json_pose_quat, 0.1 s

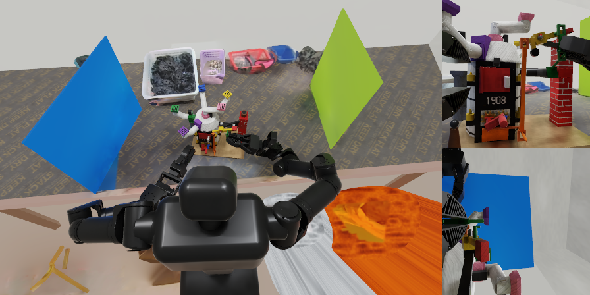R 433 -78 199, 13 94 32, 99 -14 0, 7. L 415 106 142, 89 -46 -1, -1 -1 -100, 31. Camera -167 -34 1178, 49 0 -87, -3 -100 -1
{"right": {"position": [0.433, -0.078, 0.199], "rotation": [0.535, -0.439, -0.381, -0.613], "gripper": 0.007}, "left": {"position": [0.415, 0.106, 0.142], "rotation": [0.363, -0.371, 0.604, -0.604], "gripper": 0.031}}

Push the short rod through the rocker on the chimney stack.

{"right": {"position": [0.436, -0.079, 0.200], "rotation": [0.533, -0.441, -0.379, -0.615], "gripper": 0.000}, "left": {"position": [0.415, 0.106, 0.141], "rotation": [0.364, -0.371, 0.604, -0.604], "gripper": 0.032}}
